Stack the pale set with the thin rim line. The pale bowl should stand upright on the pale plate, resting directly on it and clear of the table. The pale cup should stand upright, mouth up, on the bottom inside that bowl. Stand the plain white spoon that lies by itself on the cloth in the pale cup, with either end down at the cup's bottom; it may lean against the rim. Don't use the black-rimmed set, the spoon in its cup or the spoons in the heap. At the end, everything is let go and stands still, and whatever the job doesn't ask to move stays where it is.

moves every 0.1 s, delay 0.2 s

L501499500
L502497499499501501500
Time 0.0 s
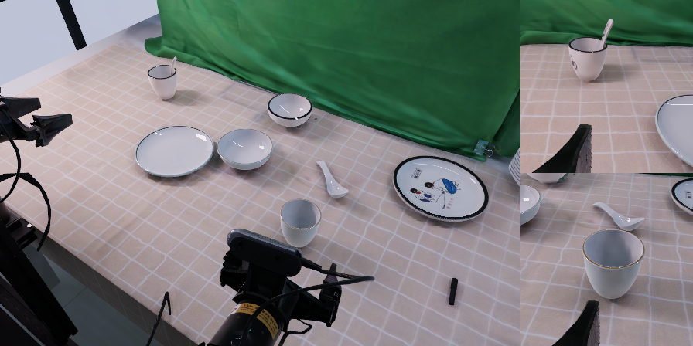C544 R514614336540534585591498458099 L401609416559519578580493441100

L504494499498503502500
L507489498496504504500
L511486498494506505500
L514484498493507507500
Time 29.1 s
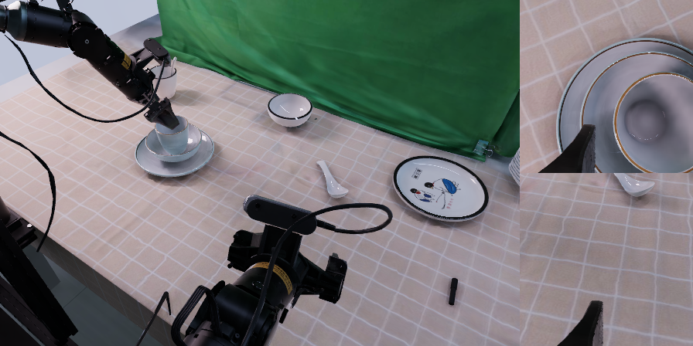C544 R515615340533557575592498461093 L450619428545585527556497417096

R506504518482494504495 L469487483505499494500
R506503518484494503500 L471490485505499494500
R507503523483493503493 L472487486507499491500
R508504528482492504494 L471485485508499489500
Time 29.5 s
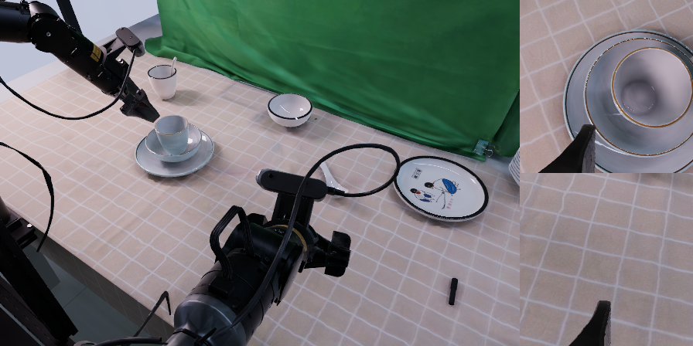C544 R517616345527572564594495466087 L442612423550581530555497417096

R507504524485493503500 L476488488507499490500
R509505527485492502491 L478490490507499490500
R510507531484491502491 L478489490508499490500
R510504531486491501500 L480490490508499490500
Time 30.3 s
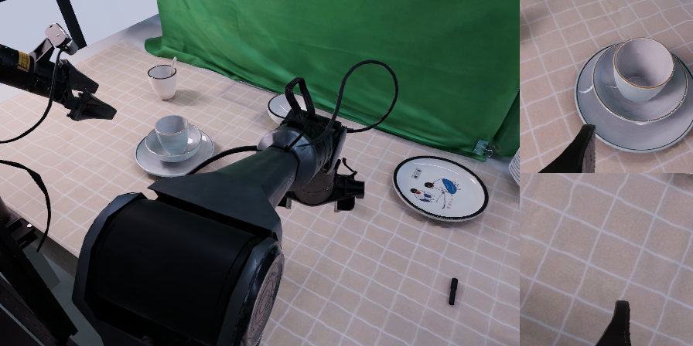C544 R523618365513590541598493484067 L427603414565563542556498417096

R508505525491492499500 L490495495505499493500
R510505529491491499500 L490494495506500492500
R513505537490490499500 L488494493507500490500
R510505528492492499500 L491495494505500492500
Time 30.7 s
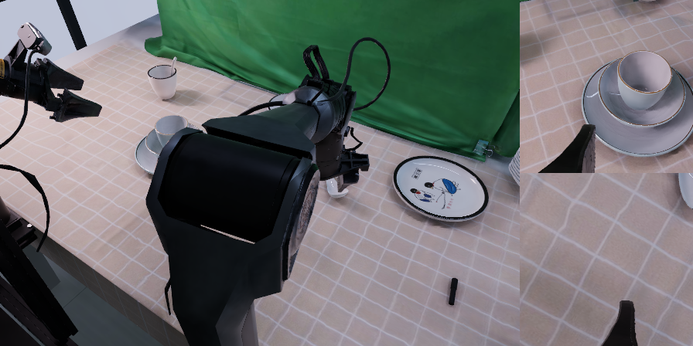C544 R526620376510594533599491494064 L422599412570553547557499418096

R510505527493492498500 L491495495505500492500
R510505528494491498500 L491495495506500492500
R511504530494491498500 L490496496506500492500
R509504526494492498500 L492496497505499493500
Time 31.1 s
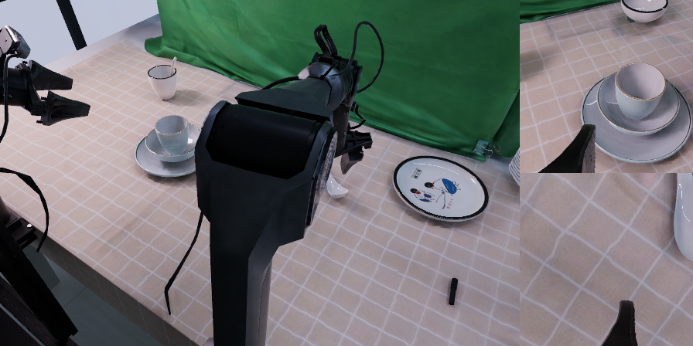C544 R530621387508596527599490504064 L419597409575543550556498417096

R506503516495494498500 L495498498503499495500
R505503512496495498500 L496498498503500496500
R505503511497496499500 L497499499503500496500
R505502511497497499500 L497499499503500496500
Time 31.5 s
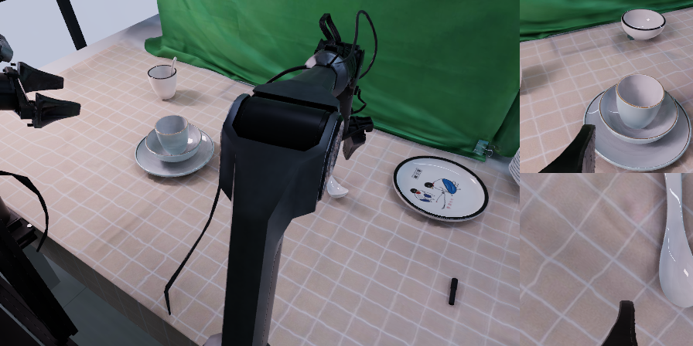C544 R532622396508597524599489512064 L416595408578535552556499417096

R504502509497497499500 L497499499502500497500
R503502507497497499500 L498499500502500497500
R503502506497497499500 L498500500502499497500
R503502506498497499500 L498501500
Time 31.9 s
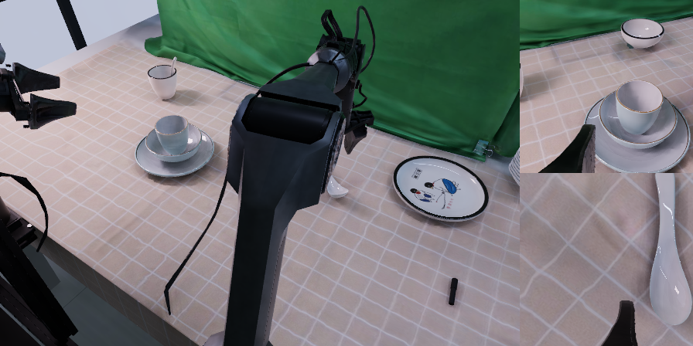C544 R534623400508597523598488515064 L415594407579531553556498417096

R503502506498497499500 L498500499502500498500
R503502504498498499500
R502502502
hold
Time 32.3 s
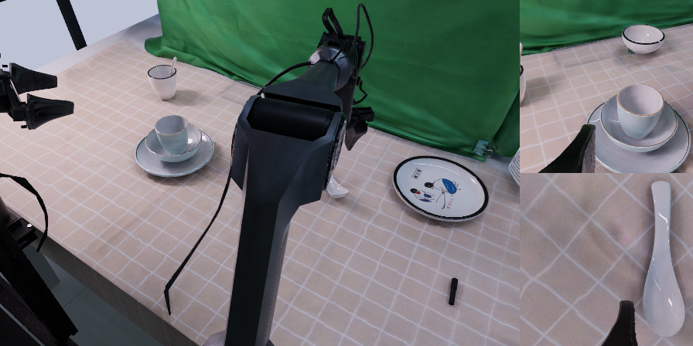C544 R535623403508597522598488518064 L414594407579529554557498418096

L501502500
R500501498
R500501498
hold
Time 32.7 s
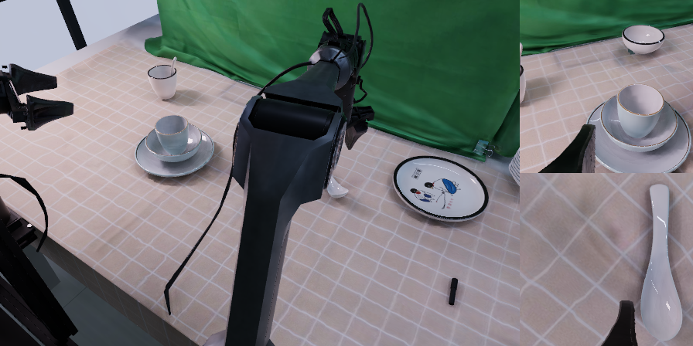C544 R535623404508597522598488518064 L414594407579528554556499417096

hold
hold
hold
hold
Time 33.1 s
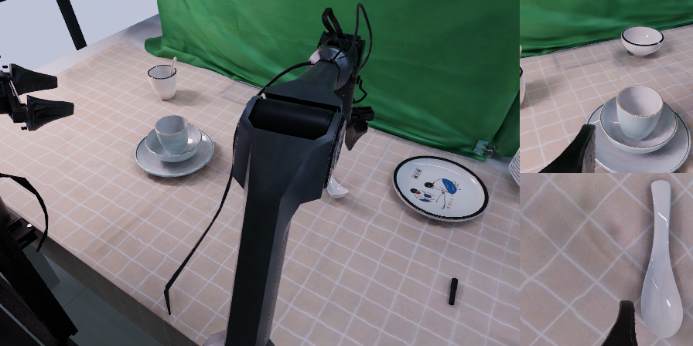C544 R535623403509597521597487519064 L415594407580528554556499417096

hold
hold
hold
hold
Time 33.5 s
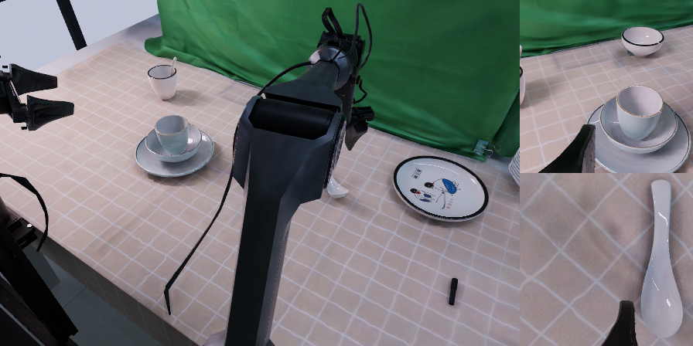C544 R535623403509597521597487519064 L415594407580528554556499417096

R501510508498500500483
R501521516497499501483
R502531522495499502480
R501536523495499502488
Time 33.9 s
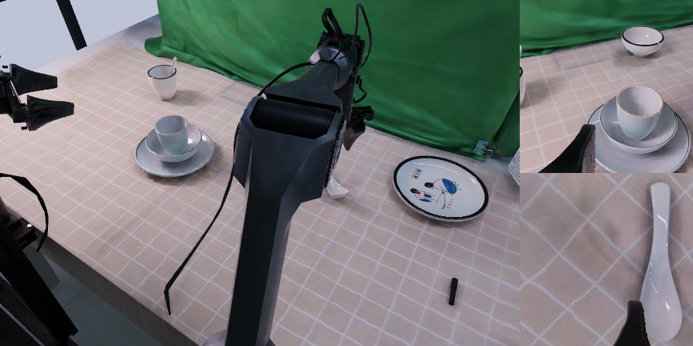C544 R535625405509598520597487519052 L415594407580528554556499417096

R501532520495500502494
R501529515496500501500
R501525511
R501522508
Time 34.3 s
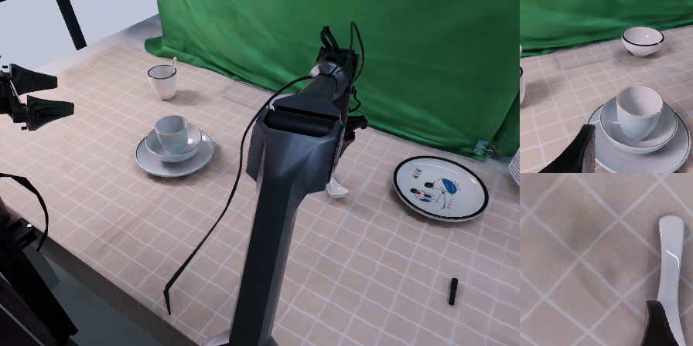C544 R536636412507599515597490522037 L415594407580528554556499417096

R501518506
R502512506500501501500
R502509506
R502508505
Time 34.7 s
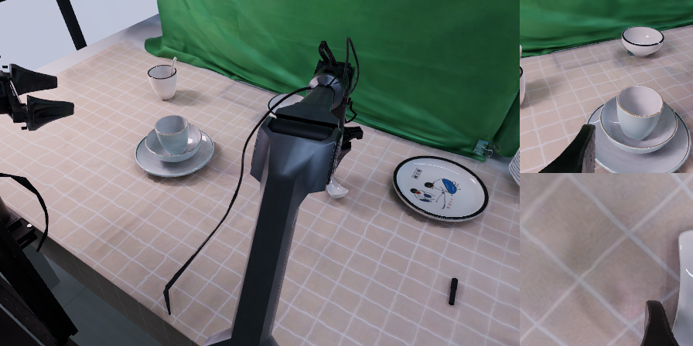C544 R536644414506599511597492523037 L415594407580528554556499417096

R501508503
R501508504
R501508505
R501509505
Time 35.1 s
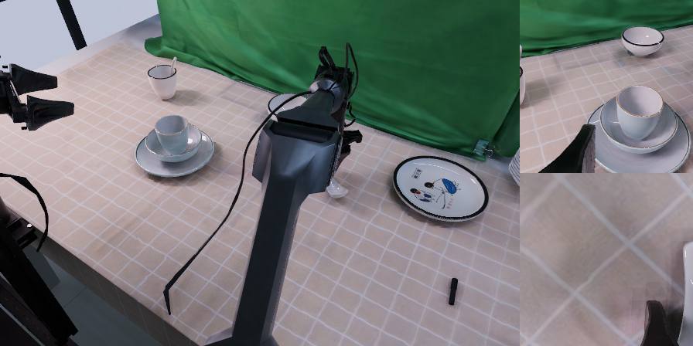C544 R536647414506599511597492523037 L415594407580528554556499417096

R501507504
R500504503
R500501503
R500501503
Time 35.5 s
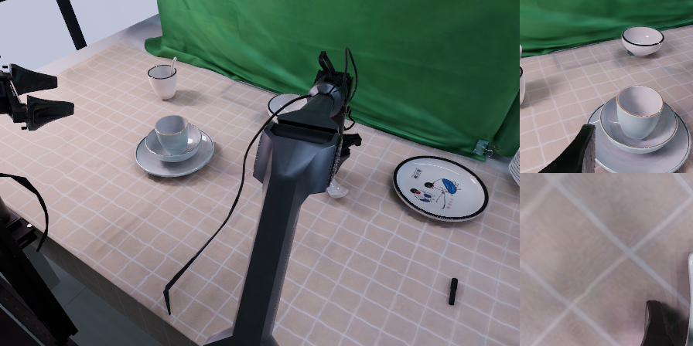C544 R536649415506599511597492523037 L415594407580528554556499417096

R500501503
R500501503
R500502502
hold
hold
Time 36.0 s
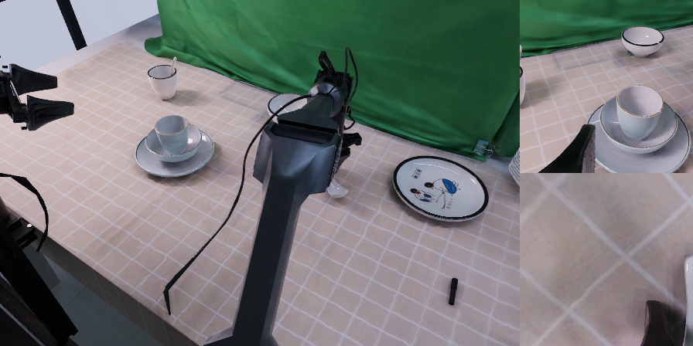C544 R536649416506599512597491523037 L415594407580528554556499417096

hold
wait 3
R500501499500500500463
R500501499500500500463
R501501499500500499479
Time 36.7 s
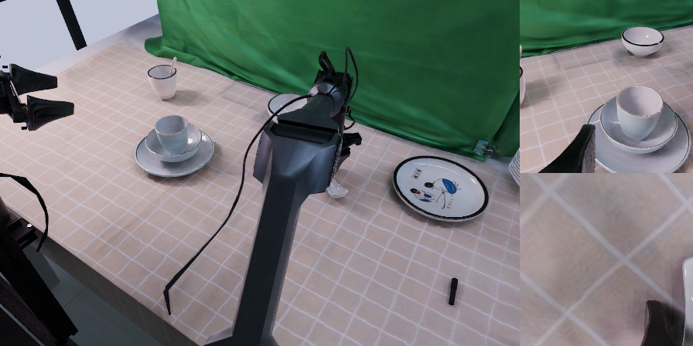C544 R536649416506599513597491522029 L415594407580528554556499417096

R501500499500500499486
R501500499500500500486
R501500499500500500486
hold
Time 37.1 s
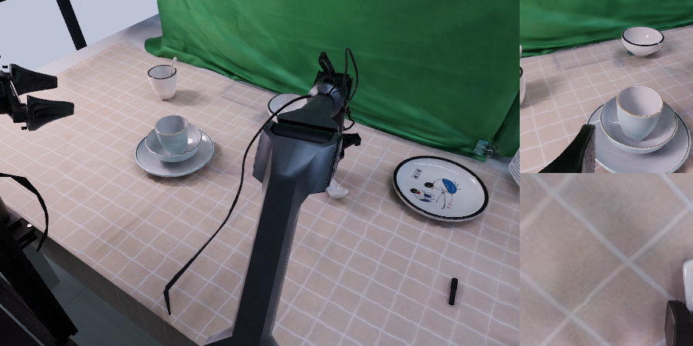C544 R536650416505599513597492522014 L415594407580528554556499417096

hold
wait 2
R491490501504499499490
R481479504509499498490
R466465509516498497490
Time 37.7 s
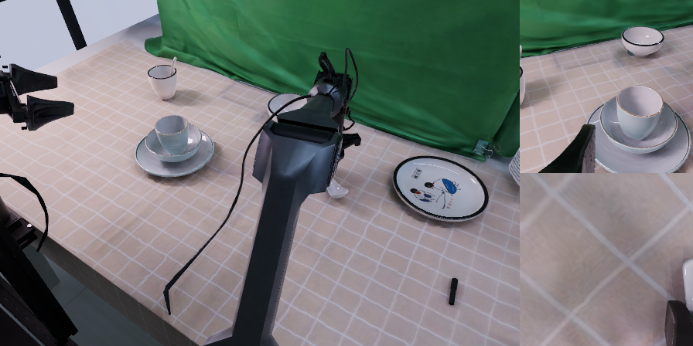C544 R536650416506599514597492522014 L415594407580528554556499417096

R456452516522498496490
R451445520527497497490
R451444521529497498490
R452448520529497499490
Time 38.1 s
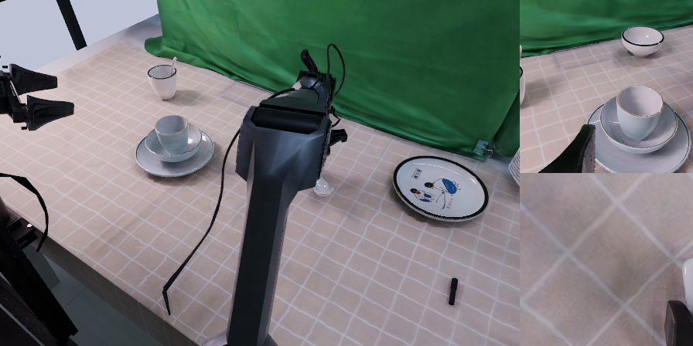C544 R526643416507596526597487521014 L415594407580528554556499417096

R453451519529497501490
R452453519529497502490
R452454519528497504490
R453456518527497505490
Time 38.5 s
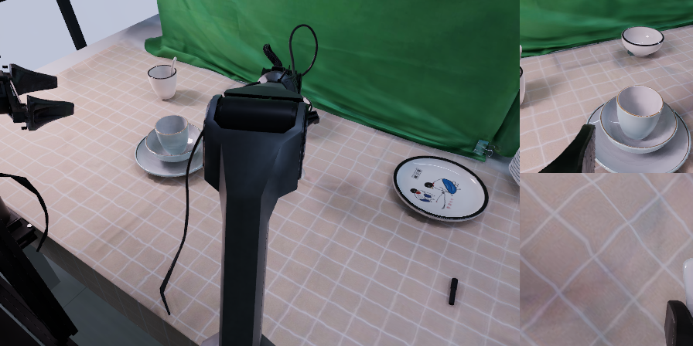C544 R511631420507585552596480520014 L415594407580528554556499417096

R456458517526496506490
R465464514521497505490
R465465513521497506490
R462464513521496507490
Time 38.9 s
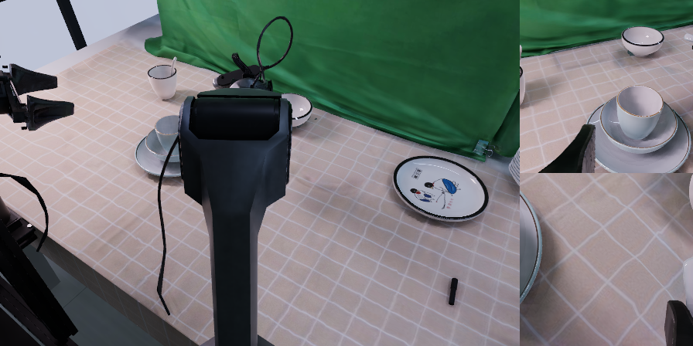C544 R497623424501570571596480518014 L415594407580528554556499417096

R467466512519497506490
R465465512520496507490
R463464512521496508490
R468467511518496508490
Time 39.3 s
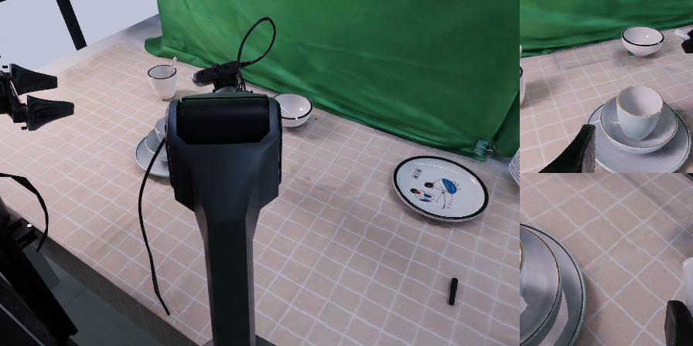C544 R486618427495557582597482518014 L415594407580528554556499417096

R464466511519495509490
R461466511520494510490
R467471509517495508490
R464473509517495509490
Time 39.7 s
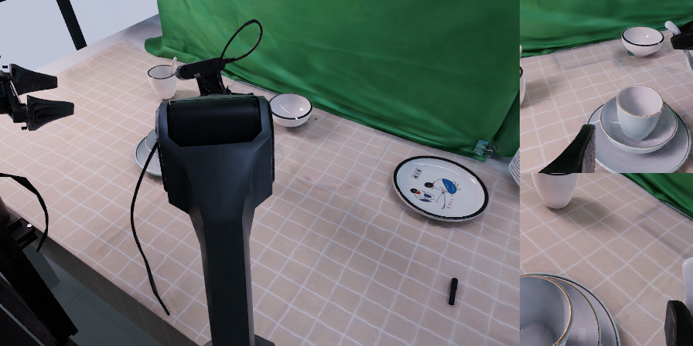C544 R476611429488541590597488519014 L415594407580528554556499417096

R463475509518495510490
R468477508516496509490
R470477507514496509490
R474478507513496509490
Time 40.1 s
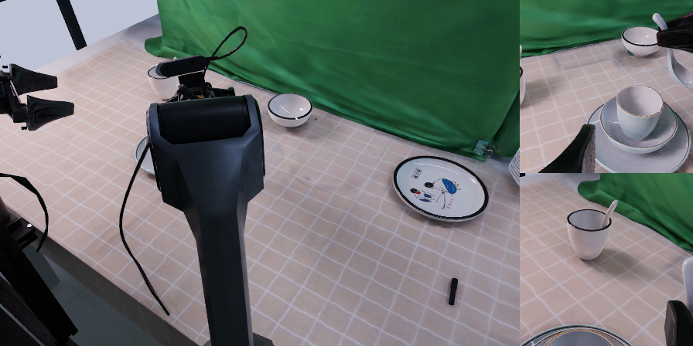C544 R465606432480524595597493523014 L415594407580528554556499417096

R476478507513496509490
R478477507512496508490
R483477506510497506490
R485477505509498505490
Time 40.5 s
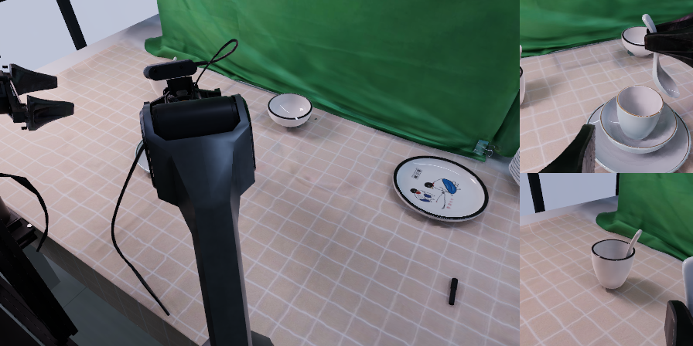C544 R458604433475513596597498525014 L415594407580528554556499417096

R485479504509498504490
R485480504509498504490
R486480504509498505490
R487480505508498505490
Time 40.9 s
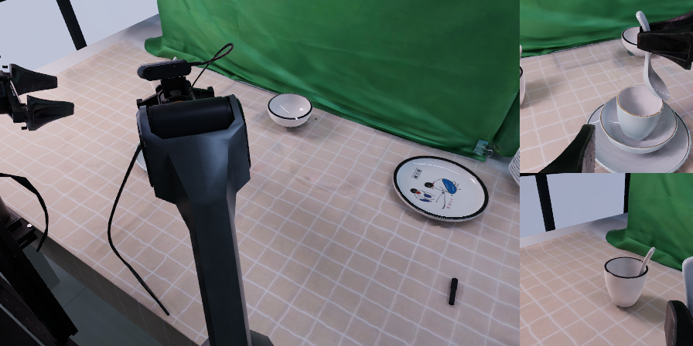C544 R454602434473507596596500527014 L415594407580528554556499417096

R488479505508498505490
R490480504507498504490
R493482503506499503490
R494483502505499502490
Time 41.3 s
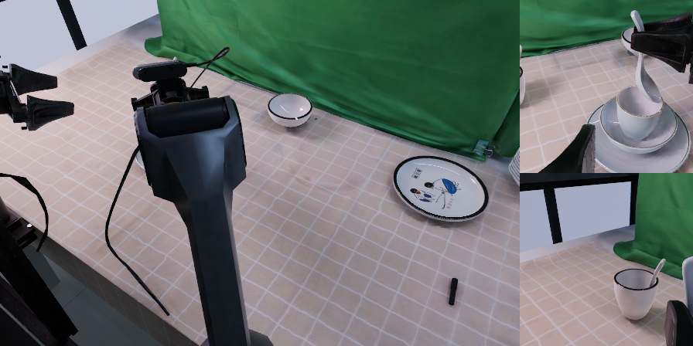C544 R452601435471502596596502529014 L415594407580528554556499417096

R495484502504499502490
R495484502504499502490
R495484502504499502490
R495486502504500501490
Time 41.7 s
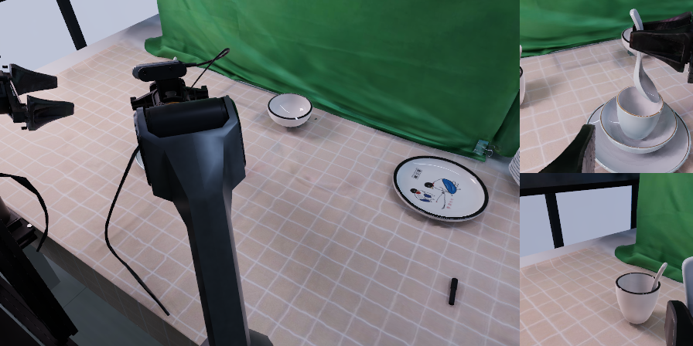C544 R451601435471500596596503529014 L415594407580528554556499417096

R497491501
R499495500
R501497500
R501499500
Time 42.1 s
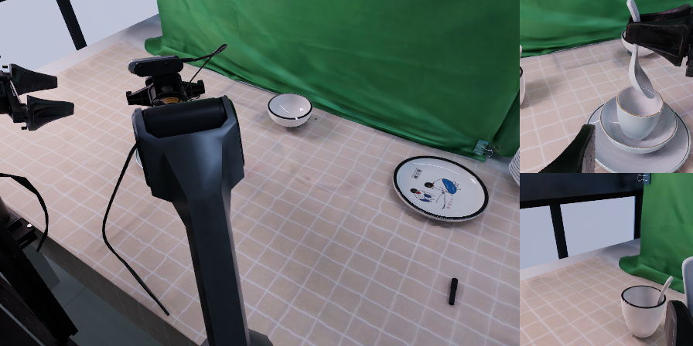C544 R450597435470497595595504530014 L415594407580528554556499417096

R501499500
hold
hold
hold
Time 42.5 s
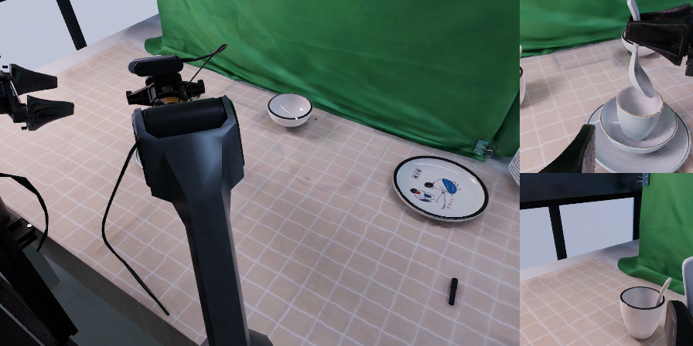C544 R450597436470497595595503530014 L415594407580528554556499417096

R499507502
R499514504
R499526505499499500490
R499535505497499499490
R500529503
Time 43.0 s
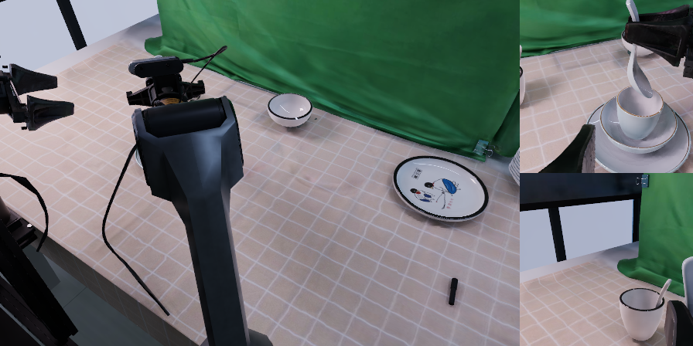C544 R450599436471496595595503530014 L415594407580528554556499417096

R499525502
R499523501
R500523501
R500522501498500500490
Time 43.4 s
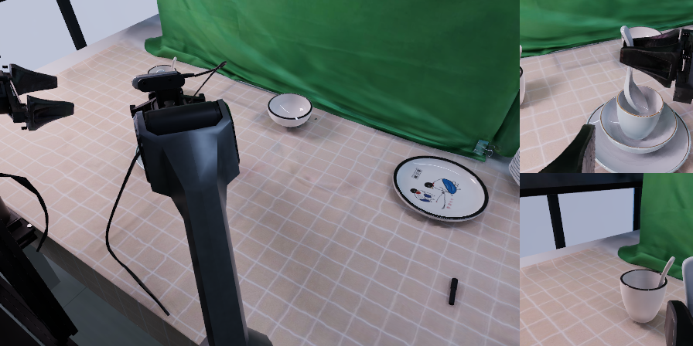C544 R449607437470498595595503530014 L415594407580528554556499417096

R500516500
R500514500
R501514500
R501516501
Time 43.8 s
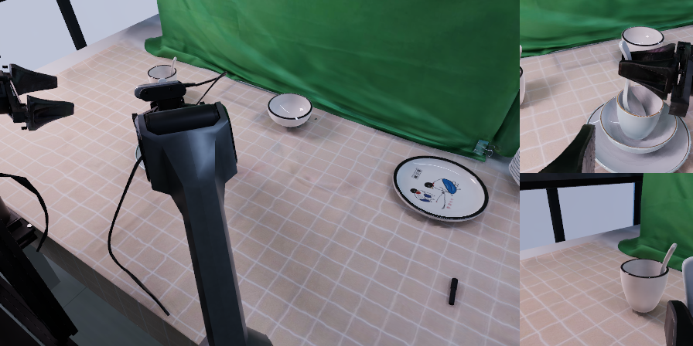C544 R449611437470498595595503530014 L415594407580528554556499417096

R501516501
R501515500498500500490
R501512500
R501509500
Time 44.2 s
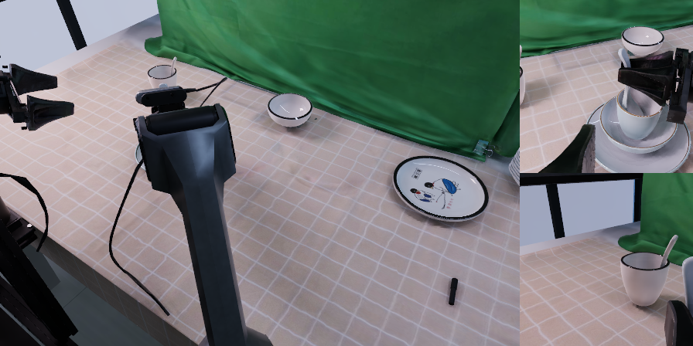C544 R449614437470498595595503530014 L415594407580528554556499417096

R501507500
R501506500
R501506500
R500506500
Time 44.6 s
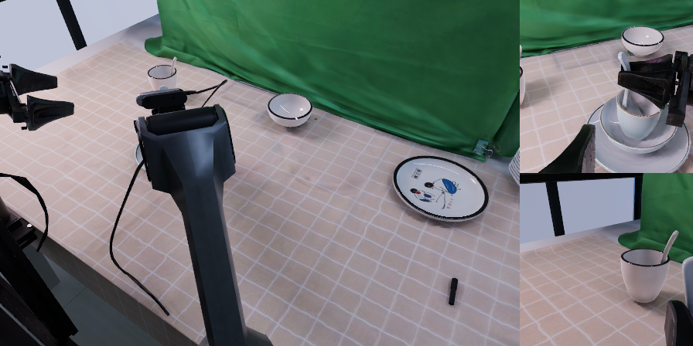C544 R449616437470499595595503530014 L415594407580528554556499417096

R500504500
R500502500
hold
R500500500500500500520
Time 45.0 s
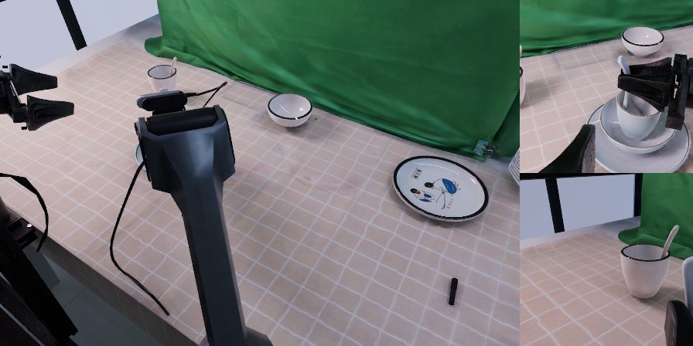C544 R449617437470500595595503530014 L415594407580528554556499417096

R500500500500500500520
R500500500500500500515
hold
hold
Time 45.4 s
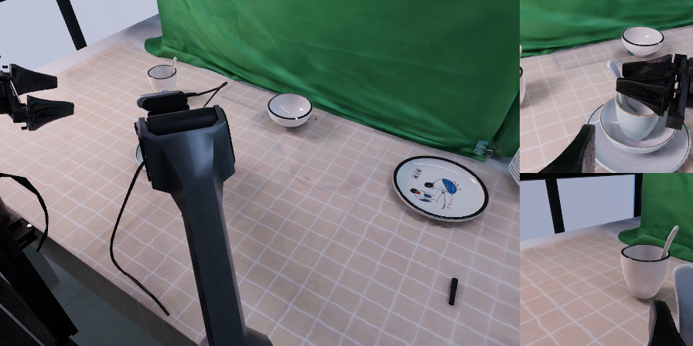C544 R449617437470499595595503530032 L415594407580528554556499417096

hold
hold
R504493489
R507485478
R511473463
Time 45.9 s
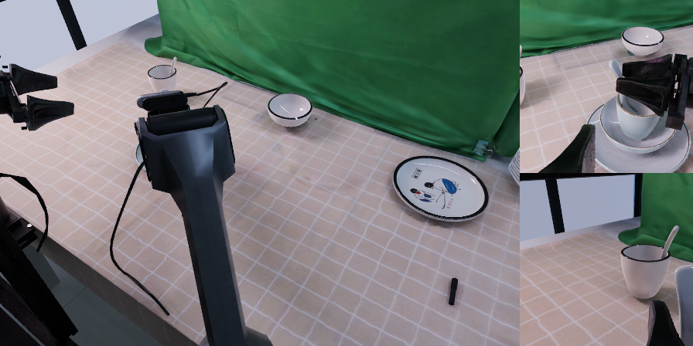C544 R449617437470500595595503530033 L415594407580528554556499417096

R514462454
R514462455501500500540
R512467460502500500540
R508480476501500500532
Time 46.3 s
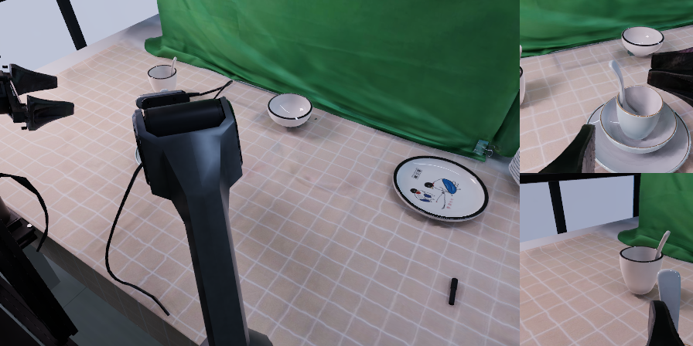C544 R453609426470501595595504530040 L415594407580528554556499417096

R504491488501500500513
R501496495
R501498497
R501497498
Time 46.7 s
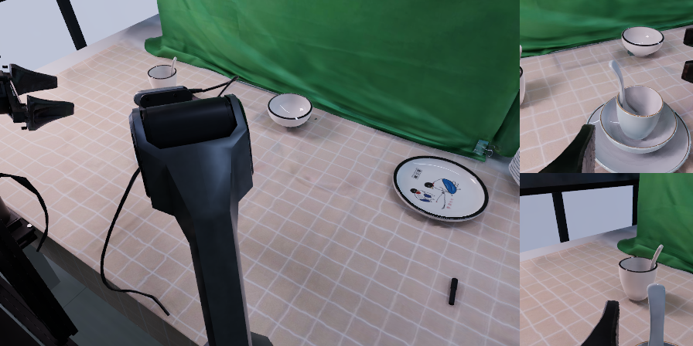C544 R455603418470499596595504530079 L415594407580528554556499417096

R501497498
R500497498
hold
hold
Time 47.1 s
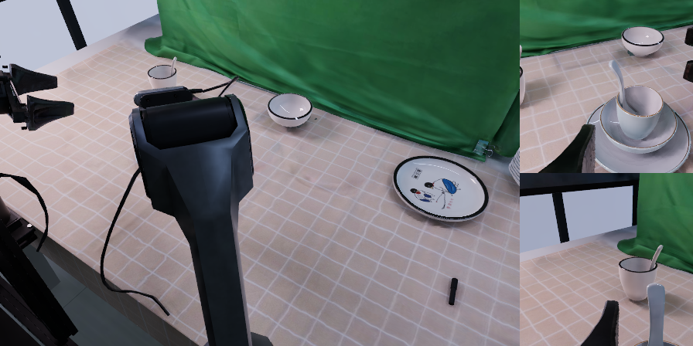C544 R455603418470499596595504530079 L415594407580528554556499417096

hold
hold
hold
hold
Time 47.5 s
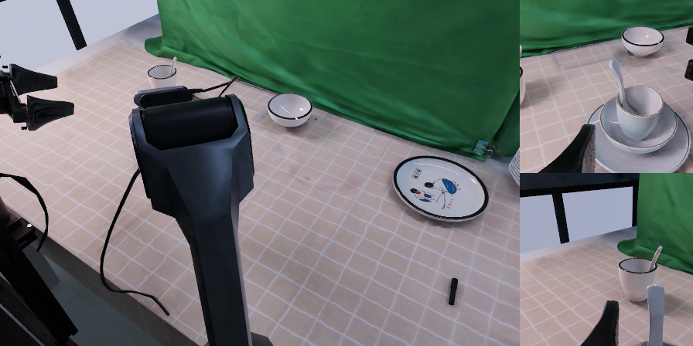C544 R455602418470499596595504530079 L415594407580528554556499417096

hold
hold
hold
hold
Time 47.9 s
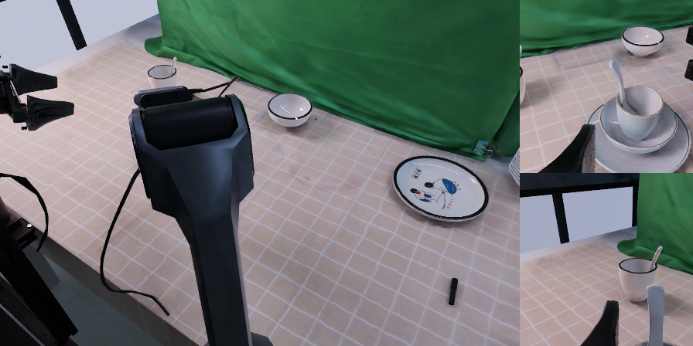C544 R455602418470499595595504530079 L415594407580528554556499417096

hold
hold
hold
hold
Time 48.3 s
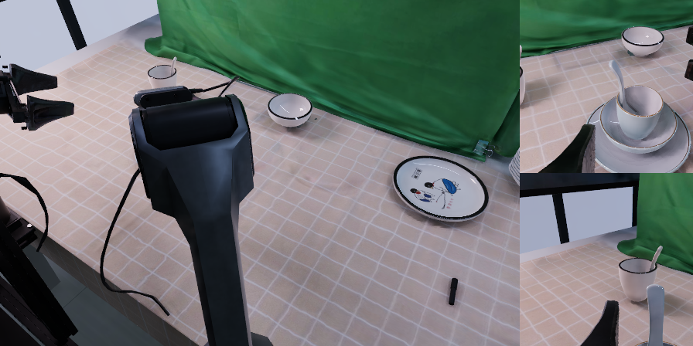C544 R455602418470499596595504530079 L415594407580528554556499417096

done
